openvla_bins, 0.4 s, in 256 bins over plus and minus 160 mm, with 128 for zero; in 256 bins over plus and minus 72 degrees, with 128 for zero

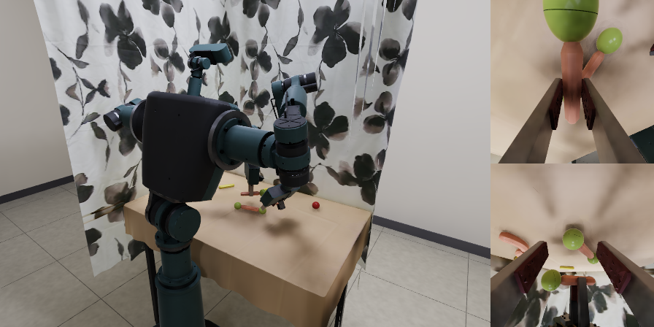R 99 179 1256, -38 58 73, -79 22 -58, 49. L 25 128 1318, -2 94 34, 14 34 -93, 17. Camera 656, 0 -94 -34

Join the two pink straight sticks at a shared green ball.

113 151 154 128 128 128 149 128 128 128 128 128 128 5
